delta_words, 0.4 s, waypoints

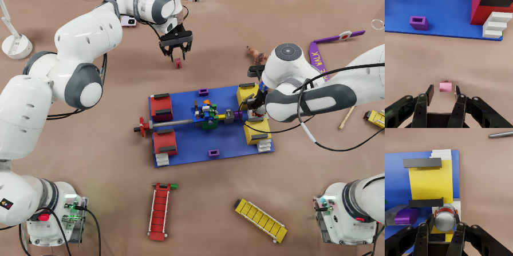R 260 946 435, 1 100 -3, 99 0 13, 44. L -72 971 695, 7 96 -27, -97 1 -22, 44. Camera 1027, -1 94 35, 100 1 0

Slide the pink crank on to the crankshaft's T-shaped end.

R right 2 away 1 tipaway 1 ccw 1 close 40 L down 2 near 3 tipaway 1 tipleft 1 close 1
